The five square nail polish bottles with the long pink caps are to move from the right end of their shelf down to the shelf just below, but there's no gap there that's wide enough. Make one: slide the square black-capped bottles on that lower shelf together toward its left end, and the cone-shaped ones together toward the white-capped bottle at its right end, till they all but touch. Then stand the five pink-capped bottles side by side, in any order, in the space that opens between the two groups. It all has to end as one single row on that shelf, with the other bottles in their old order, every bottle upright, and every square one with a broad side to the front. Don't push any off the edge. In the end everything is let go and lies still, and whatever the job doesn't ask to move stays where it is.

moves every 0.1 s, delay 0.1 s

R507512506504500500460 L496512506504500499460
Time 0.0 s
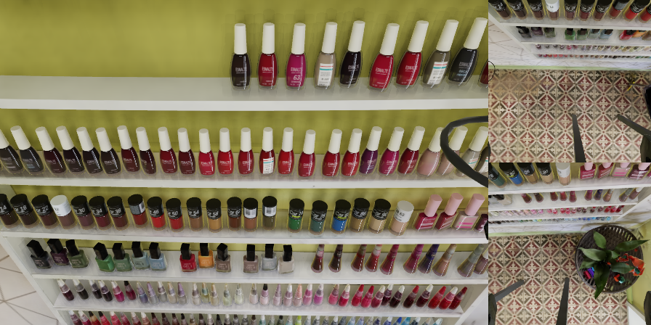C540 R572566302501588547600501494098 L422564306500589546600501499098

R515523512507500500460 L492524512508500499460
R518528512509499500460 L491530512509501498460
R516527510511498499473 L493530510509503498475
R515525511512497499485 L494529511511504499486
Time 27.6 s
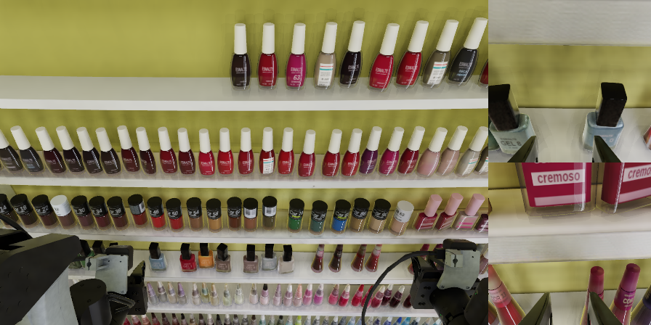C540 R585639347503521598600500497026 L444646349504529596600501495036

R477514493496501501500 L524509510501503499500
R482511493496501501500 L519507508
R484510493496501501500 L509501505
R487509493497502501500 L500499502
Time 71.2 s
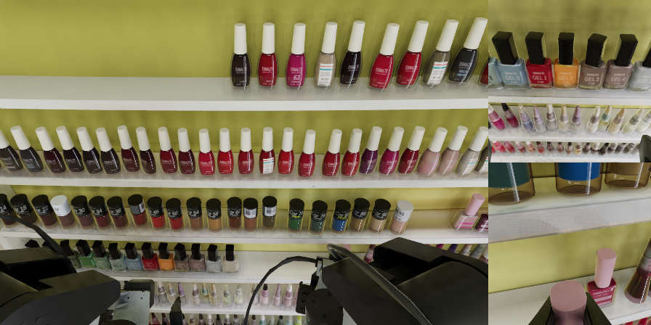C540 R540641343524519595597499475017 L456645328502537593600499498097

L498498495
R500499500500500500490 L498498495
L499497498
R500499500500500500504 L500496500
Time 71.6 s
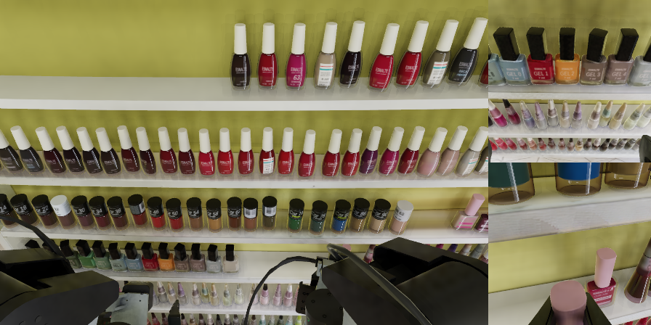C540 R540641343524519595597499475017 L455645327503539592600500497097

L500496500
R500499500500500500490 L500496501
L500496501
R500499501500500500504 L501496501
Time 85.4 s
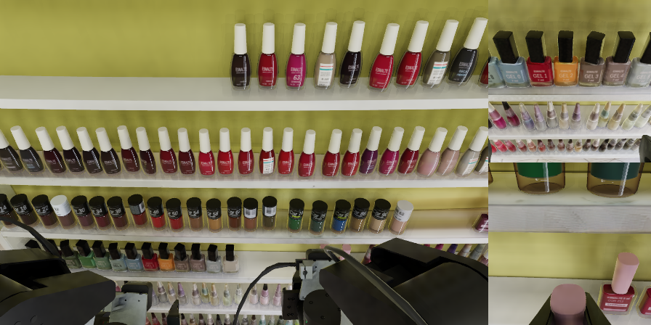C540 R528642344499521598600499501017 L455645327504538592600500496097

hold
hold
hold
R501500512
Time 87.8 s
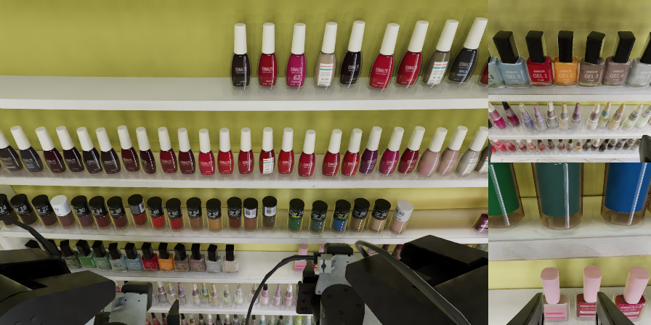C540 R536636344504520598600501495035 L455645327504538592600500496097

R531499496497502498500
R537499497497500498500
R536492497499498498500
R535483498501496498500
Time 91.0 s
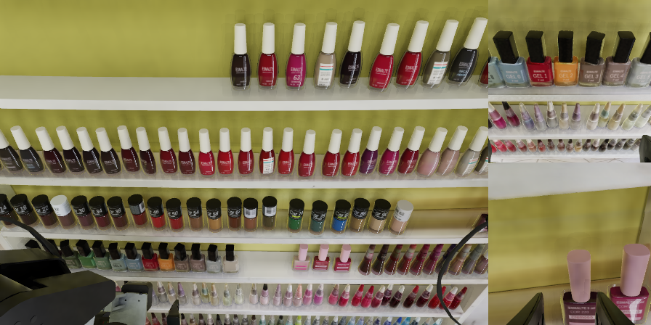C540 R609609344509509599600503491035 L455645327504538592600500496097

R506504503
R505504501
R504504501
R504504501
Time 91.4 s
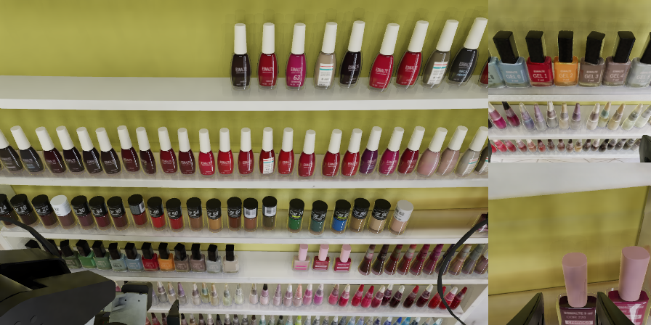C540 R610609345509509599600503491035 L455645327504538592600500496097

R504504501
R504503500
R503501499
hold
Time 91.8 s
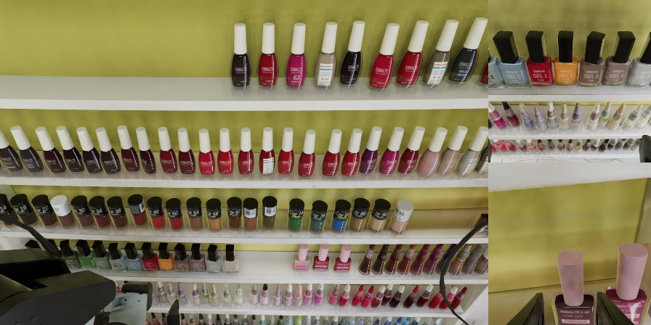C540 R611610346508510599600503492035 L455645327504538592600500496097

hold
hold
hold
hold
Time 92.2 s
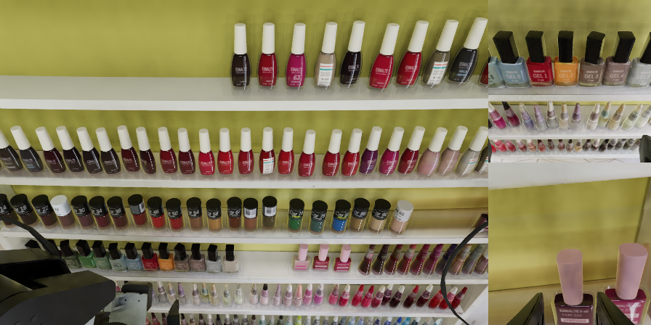C540 R611610345507510599600503493035 L455645327504538592600500496097

R499500507499502500500
R498499514497503500500
R498499517496503499500
R496498517497502498500
R497495517497501497500
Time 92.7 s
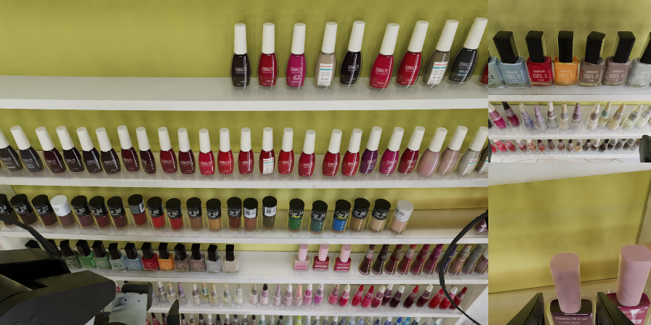C540 R612611349508515599600503491035 L455645327504538592600500496097

R498494517497501498500
R497493513499500498491
R496492508502500498491
R496496505501500498478
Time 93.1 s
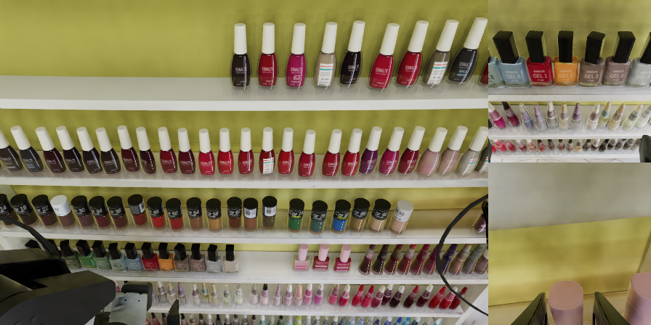C540 R612610353508518598600502491030 L455645327504538592600500496097

R495497504501500499482
R494496504502500499492
R493495503503499500494
R493481487504499498494
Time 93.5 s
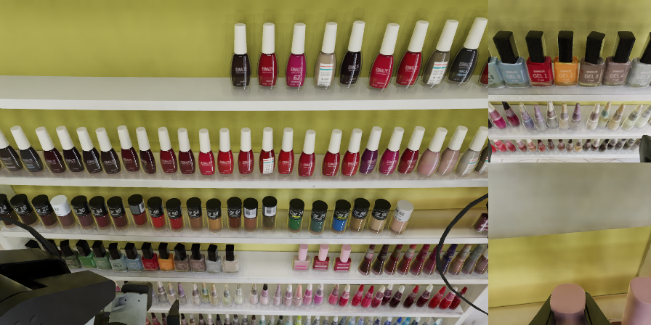C540 R612609353508517598600502491017 L455645327504538592600500496097

R493469471505498497494
R489472465505496497504
R488475467506494497500
R485489471504493497500
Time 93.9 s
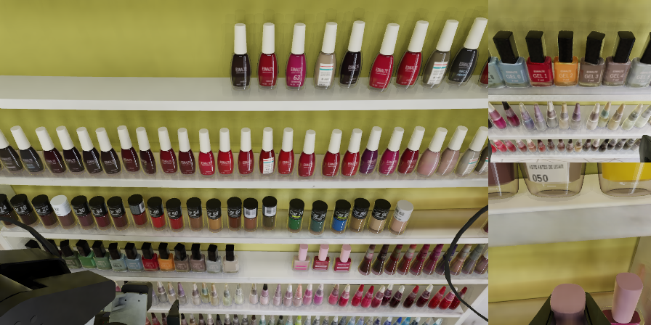C540 R611604346507514599600500492017 L455645327504538593600500496097

R484497471502493498500
R480506481500494499500
R476515491499495500500
R473523498498496501500
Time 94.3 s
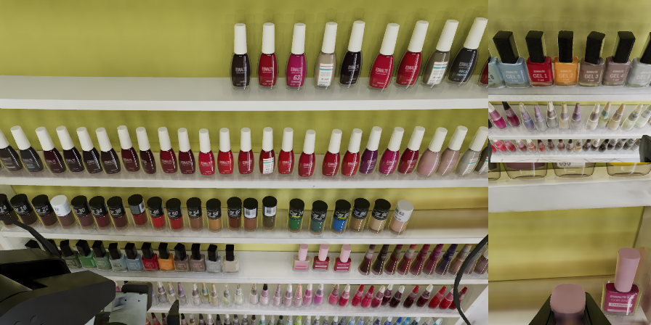C540 R609606340503514599600500497017 L455645327504538593600500496097

R471527499498497502500
R469531498497498503500
R465525496497498503500
R463520497497499503500
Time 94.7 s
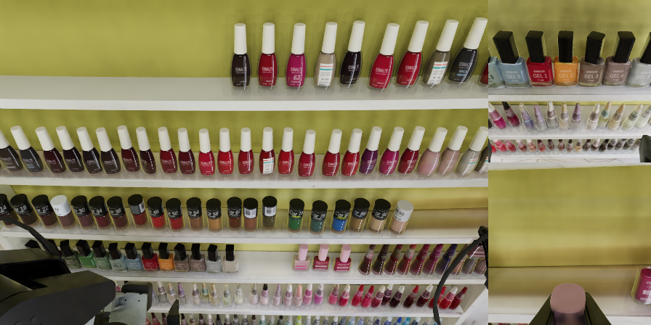C540 R602611340498513599600499502017 L455645327504538592600500496097

R460516497498500503500
R459517497498501503500
R460519496497502503500
R461519495497503503500
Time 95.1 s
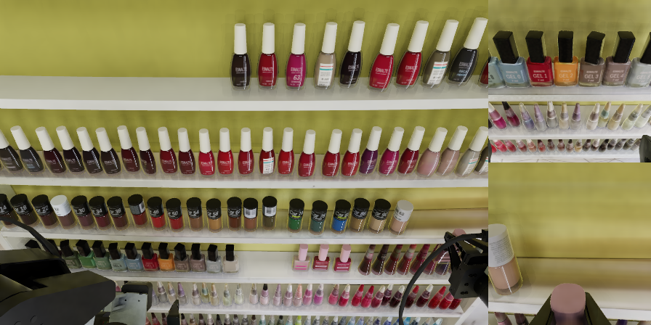C540 R589615340494514599600499506017 L455645327504538593600500496097

R462518495497504503500
R463517494497505503500
R464517494498505503500
R465517494498505502500
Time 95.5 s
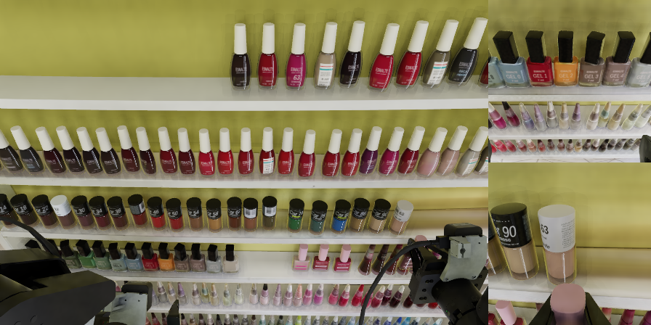C540 R573620341492515599600499508017 L455645327504538593600500496097

R466518494497506502500
R466517493497506502500
R467515493498506502500
R468515493497506502500
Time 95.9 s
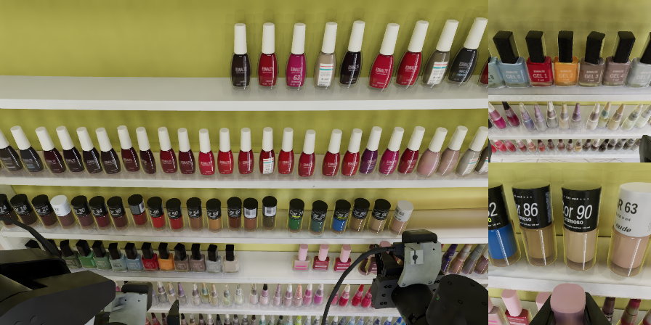C540 R559625341492516598600499508017 L455645327504538593600500496097

R469515493497506502500
R469513493498506502500
R469511495499506502500
R469509497499506502500
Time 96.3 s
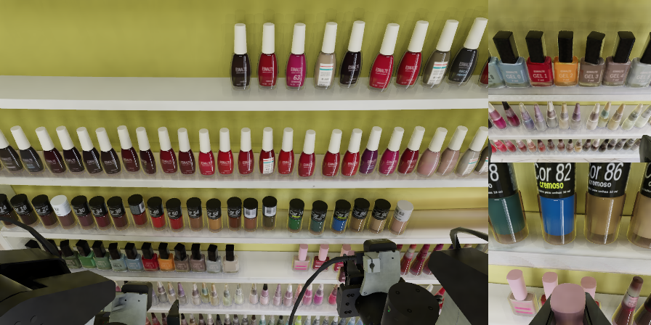C540 R546631340492521598600499508017 L455645327504538593600500496097

R468506500501506502500
R468506500502506502500
R468509498501506502500
R470508498502506503500
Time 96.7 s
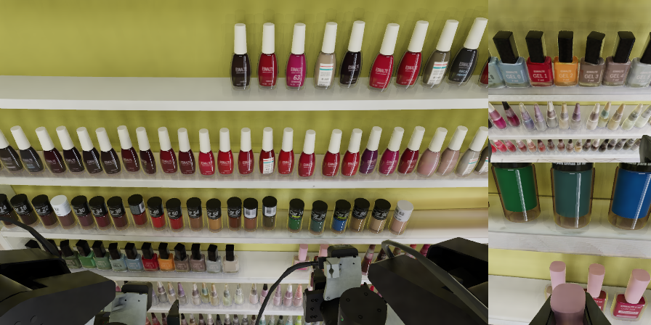C540 R535635341492522597600498508017 L455645327504538593600500496097

R482503498502506503500
R485502498502506503500
R485501498503505502500
R481503498502504502500
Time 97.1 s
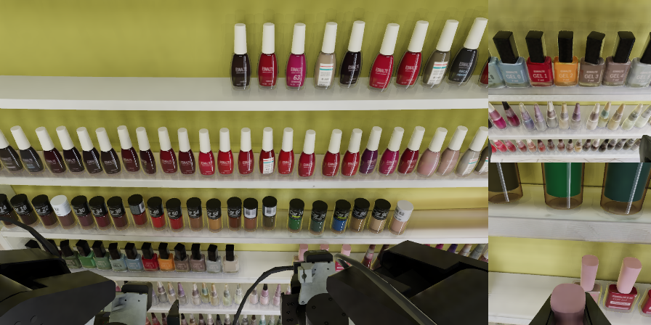C540 R526638341494521598600498506017 L455645327504538593600500496097

R486502497502504502500
R491500501502504503500
R495502503502504502500
R495503504502503502500
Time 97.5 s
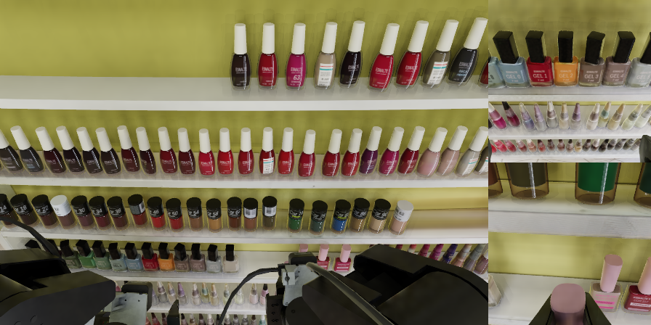C540 R520639342495519598600498505017 L455645327504538593600500496097

R495503502501502502500
R494502502
R493501503
R493502502
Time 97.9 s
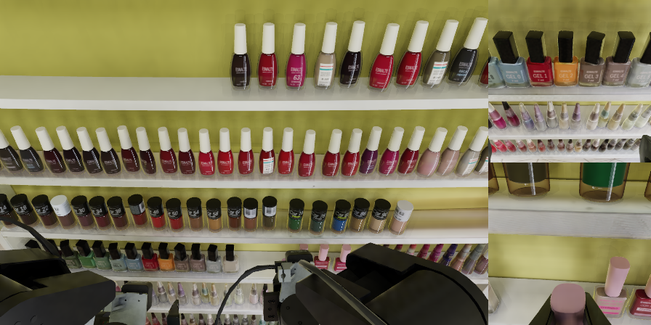C540 R519641344496518598600498504017 L455645327504538593600500496097

R495502499
R496501497
R497500496
R497500496
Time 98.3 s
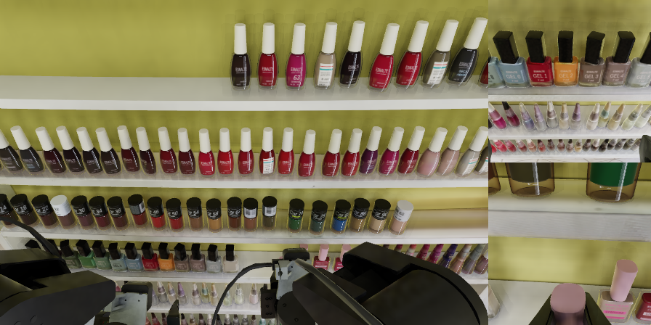C540 R518641345496518598600498504017 L455645327504538593600500496097

R498500496
R498500496
R499500497
R500500498
hold
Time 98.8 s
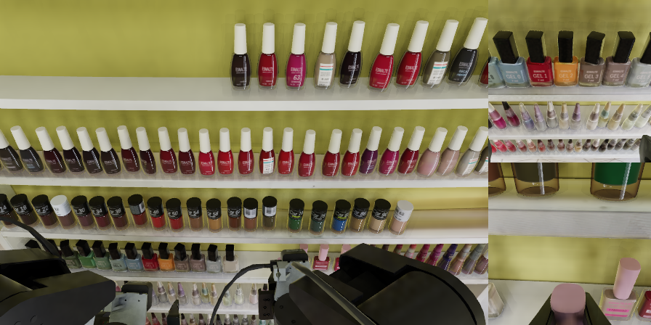C540 R517641345496518598600499504017 L455645327504538593600500496097

hold
hold
hold
R501501511
R502502524499498499500
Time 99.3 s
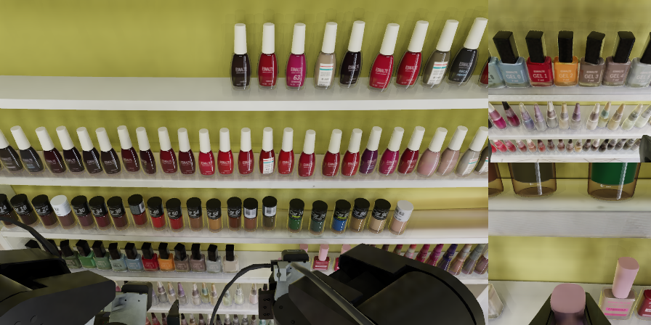C540 R518641345497518598600500503017 L455645327504538593600500496097

R503503534501498499500
R505502537502498500500
R507507529502498499500
R508509522503498499500
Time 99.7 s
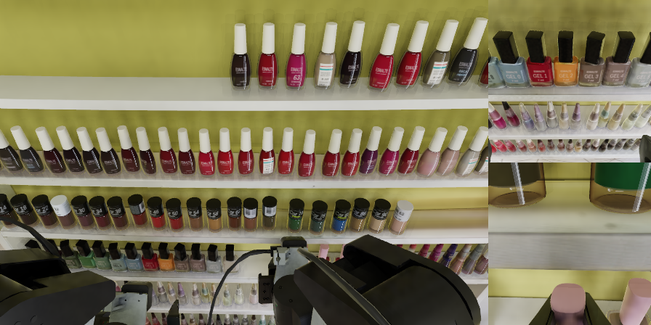C540 R518643354497518598600501502017 L455645327504538593600500496097

R507512514502498499500
R507512510
R502512506
R498513504501499500500
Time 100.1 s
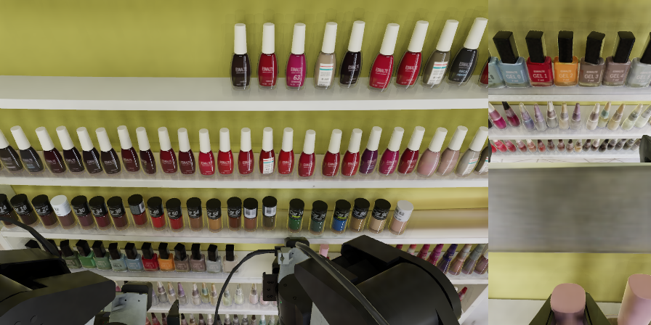C540 R520648356498517598600501502017 L455645327504538593600500496097

R500508501499499498515
R502504498497499497515
R503485484499499499509
R502464472504500500500
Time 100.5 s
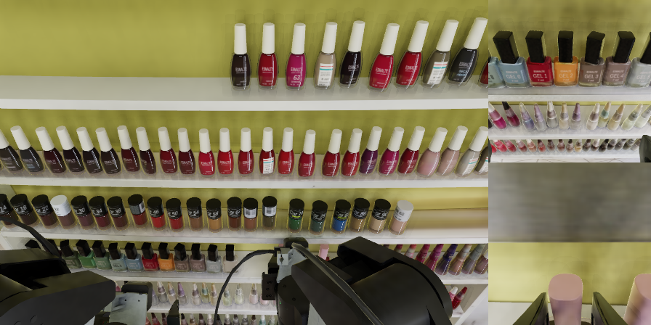C540 R520649356498517599600501502030 L455645327504538593600500496097

R503456469504500501500
R505458473503501502500
R514469481500505502506
R519474487500509502506
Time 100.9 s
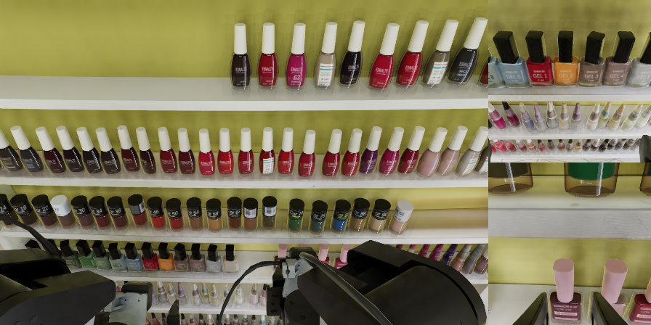C540 R521642347497517598600500503030 L455645327504538593600500496097

R516472492502509502500
R514469493503507502500
R523482496501505500500
R534493499499504499500
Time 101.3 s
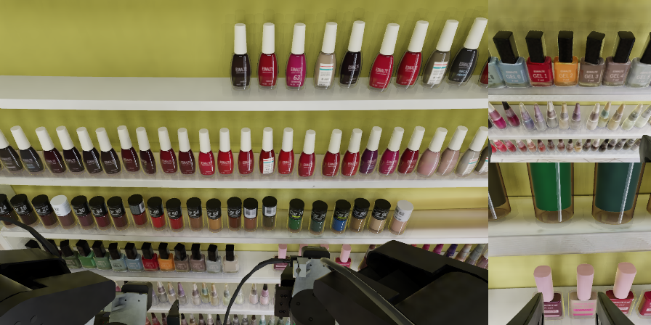C540 R526636343505518598600501495035 L455645327504538593600500496097

R530499501499502498500
R533491502501501499500
R532484501
R538481500502499499500
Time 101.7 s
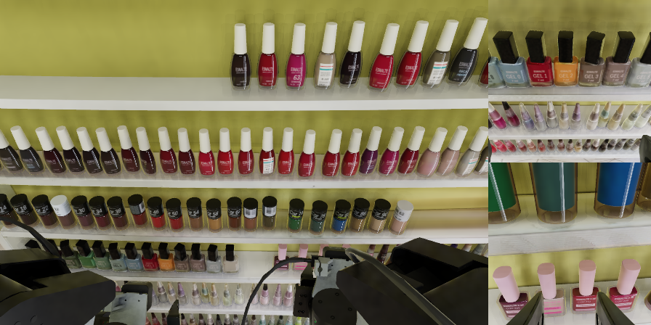C540 R535637342510520597599500490035 L455645327504538593600500496097

R538474502504498500500
R536473502505497499500
R536474502504497499500
R535476501504496499500
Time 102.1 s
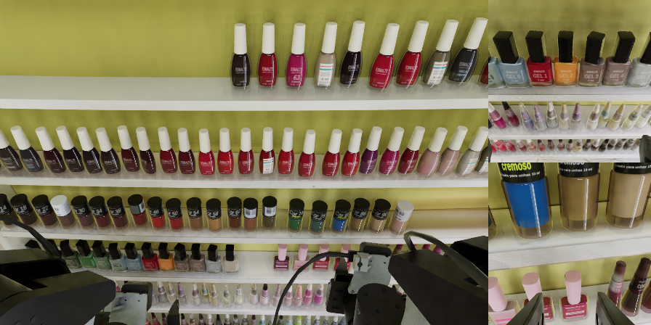C540 R551633341514520597599501486035 L455645327504538593600500496097

R535476500504496498500
R535479499503496498500
R534478499503496498500
R534478499503496498500
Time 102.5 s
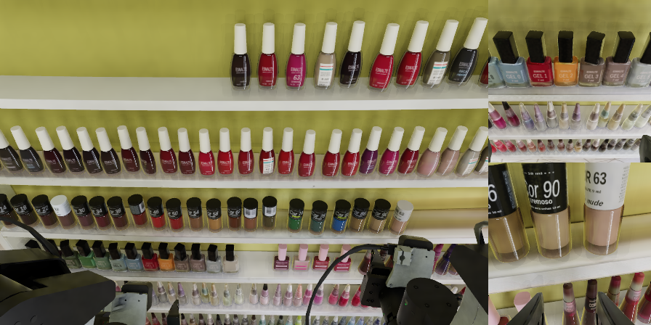C540 R563628341516518597599502484035 L455645327504538593600500496097

R534478499503496498500
R534478499503495498500
R534477499503495497500
R534474501504495497500
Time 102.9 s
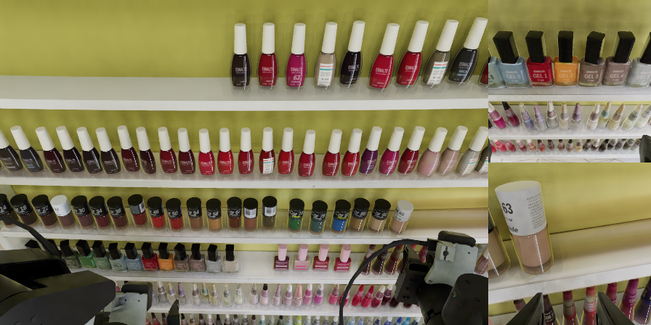C540 R579625340517518597598503482035 L455645327504538593600500496097

R534471503505495497500
R535469505506496497500
R535468505506496496500
R535469504506496496500
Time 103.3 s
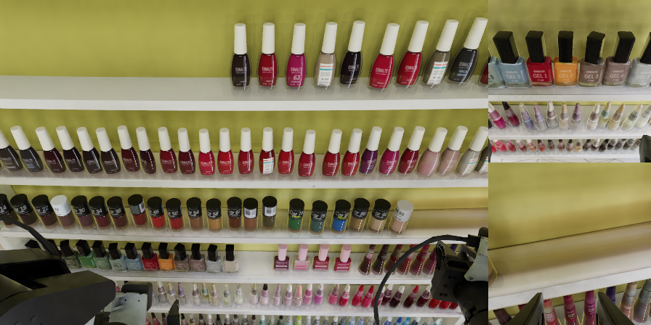C540 R592622339518518597598504481035 L455645327504538593600500496097

R536468503506496496500
R537468503506496496500
R537467502506496495500
R524471502506496495500
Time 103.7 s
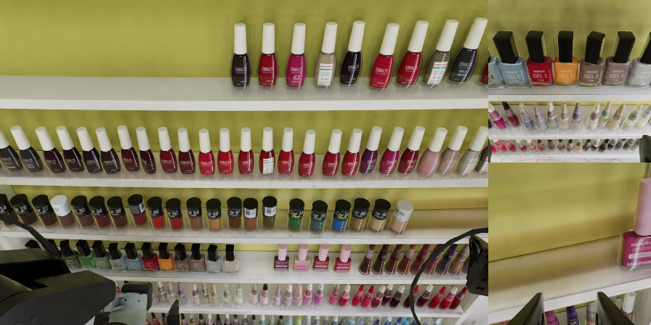C540 R605618340519517597598505480035 L455645327504538593600500496097

R521472502506496495500
R520474502505496495500
R525475501504497495500
R518479500503497496500
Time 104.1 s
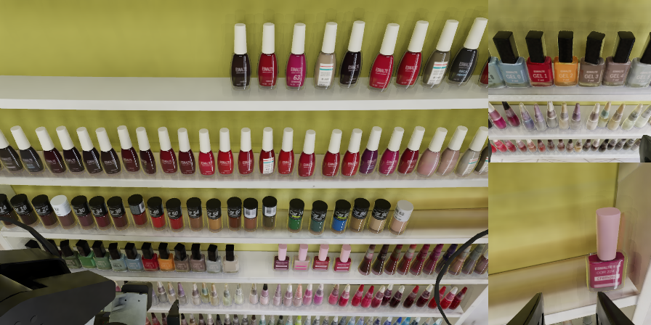C540 R612614340519514597598505480035 L455645327504538593600500496097

R512483505503497496500
R509485509503497496500
R510488510503497496500
R510495508501498497500
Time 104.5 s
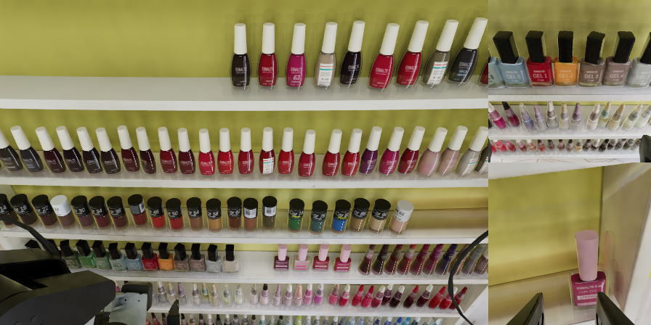C540 R617610342518511598598504481035 L455645327504538593600500496097

R509500507
R510499506
R510497507501499497500
R510497506501499497500
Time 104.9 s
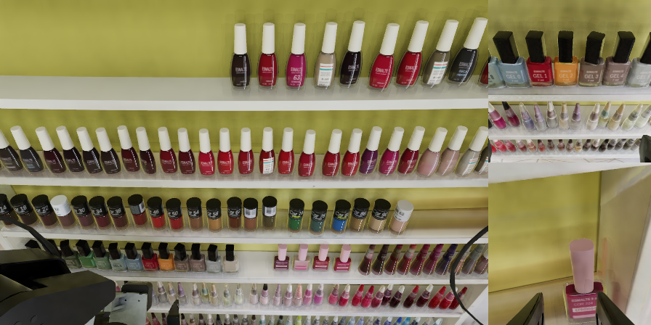C540 R619610344518511598598504482035 L455645327504538593600500496097

R508498504501499497500
R506497502
R506496500
R505495500501499497500
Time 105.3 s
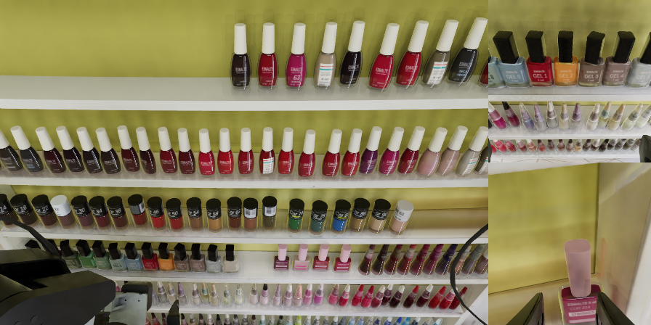C540 R620611345518511598598504482035 L455645327504538593600500496097

R505494500501499497500
R505496500
R503497500
hold
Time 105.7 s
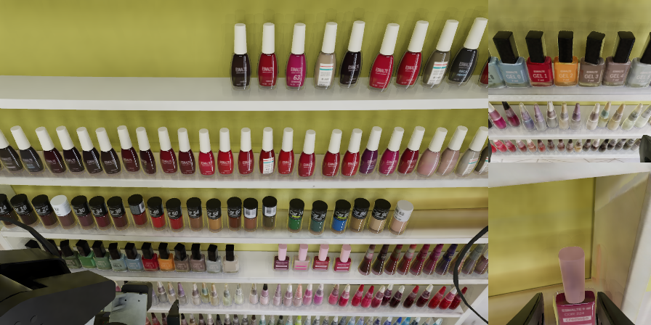C540 R621610345518510598598502482035 L455645327504538593600500496097

hold
hold
hold
R501501506499502501500
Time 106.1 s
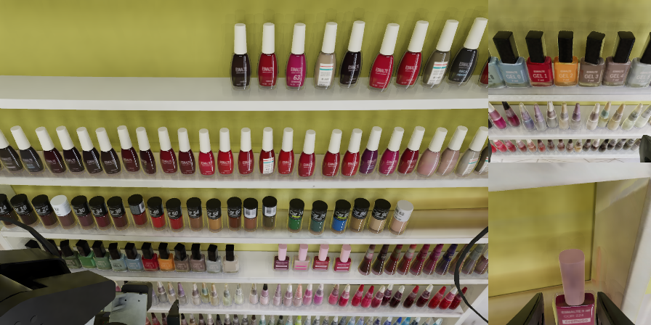C540 R621610345517509598598502483035 L455645327504538593600500496097

R501500512498505501500
R500500516496504501500
R499500517495503500500
R498496517496501499496
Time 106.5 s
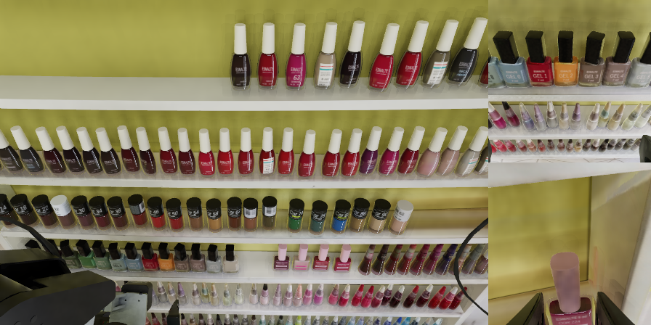C540 R622611348519514597598503481035 L455645327504538593600500496097

R499493517497501498500
R498492513499501498493
R496492509501501498494
R496495506501501498480
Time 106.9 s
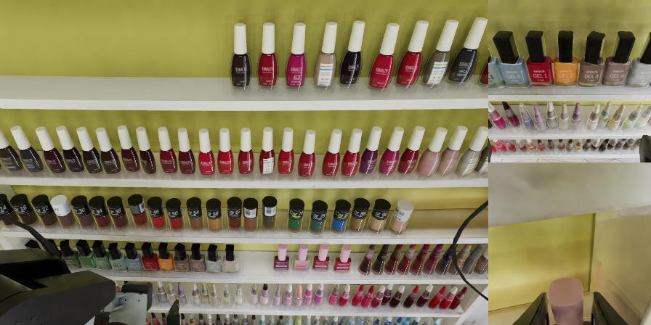C540 R623610352519517597598502480029 L455645327504538593600500496097

R496496505501501499482
R495495504502500499492
R494493504503499499494
R493480488504499498494
